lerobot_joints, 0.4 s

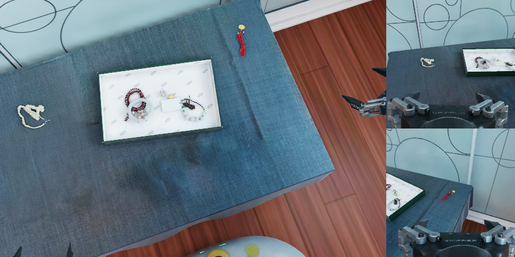R joints -85 55 72 107 15 -36 -56, 415 -452 242, 75 30 -59, 37 -93 0, 104. L joints 107 -78 -73 -136 -15 34 41, 302 339 238, 79 -19 -59, -26 -97 -2, 104. Camera 182 46 1187, 26 -9 -96, -34 -94 0
{"right_j1.pos": -84.8, "right_j2.pos": 55.2, "right_j3.pos": 72.4, "right_j4.pos": 106.8, "right_j5.pos": 14.9, "right_j6.pos": -35.7, "right_j7.pos": -55.5, "right_grip.pos": 100, "left_j1.pos": 107.2, "left_j2.pos": -78.1, "left_j3.pos": -73.4, "left_j4.pos": -135.6, "left_j5.pos": -15.0, "left_j6.pos": 34.5, "left_j7.pos": 41.4, "left_grip.pos": 100}

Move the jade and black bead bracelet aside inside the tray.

{"right_j1.pos": -81.6, "right_j2.pos": 53.1, "right_j3.pos": 64.8, "right_j4.pos": 103.6, "right_j5.pos": 14.6, "right_j6.pos": -30.1, "right_j7.pos": -57.4, "right_grip.pos": 78, "left_j1.pos": 107.2, "left_j2.pos": -78.1, "left_j3.pos": -73.4, "left_j4.pos": -135.6, "left_j5.pos": -15.0, "left_j6.pos": 34.5, "left_j7.pos": 41.4, "left_grip.pos": 100}
